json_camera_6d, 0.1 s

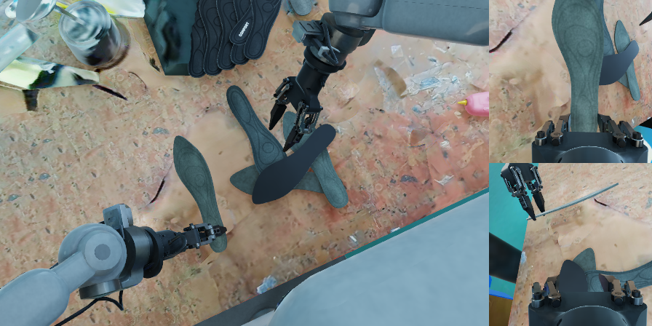R 67 -51 1049, -38 71 59, -39 -70 60, 63. L -57 131 1024, 56 -4 83, 78 -32 -54, 42. Camera 1130, 0 -23 -97
{"right": {"position": [0.067, -0.051, 1.049], "rotation": [-0.840, 0.009, -0.543, -0.392, -0.701, 0.596], "gripper": 0.063}, "left": {"position": [-0.057, 0.131, 1.024], "rotation": [-0.287, -0.947, 0.146, 0.780, -0.319, -0.539], "gripper": 0.042}}

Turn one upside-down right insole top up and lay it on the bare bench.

{"right": {"position": [0.077, -0.051, 1.053], "rotation": [-0.834, 0.117, -0.540, -0.445, -0.721, 0.531], "gripper": 0.064}, "left": {"position": [-0.051, 0.141, 1.028], "rotation": [-0.281, -0.947, 0.153, 0.825, -0.320, -0.466], "gripper": 0.022}}
